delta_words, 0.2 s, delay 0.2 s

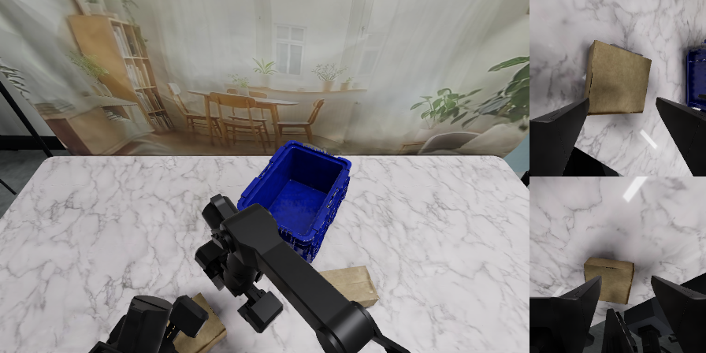R -66 597 228, -22 97 -6, 70 11 -71, 59. L -161 625 159, 13 86 50, 57 -47 67, 76. Camera 707, 0 73 69, 100 0 0

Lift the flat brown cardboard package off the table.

R left 18 down 9 away 4 tipnear 2 ccw 2 tipright 1 close 1 L left 1 up 4 near 7 tipaway 4 tipright 3 open 8
